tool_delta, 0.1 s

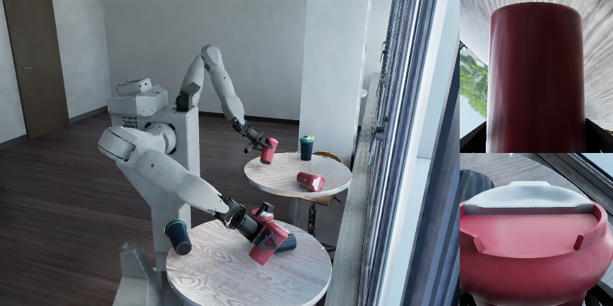R 130 753 1183, 69 69 21, 40 -12 -91, 77. L 214 760 2155, 76 64 -9, -36 53 77, 74. Base. Head 0 32. Camera 871, 0 34 94, 100 0 0

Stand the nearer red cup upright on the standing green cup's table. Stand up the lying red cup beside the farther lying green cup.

R496496495498506502480 L500497503502494508483 B500500500
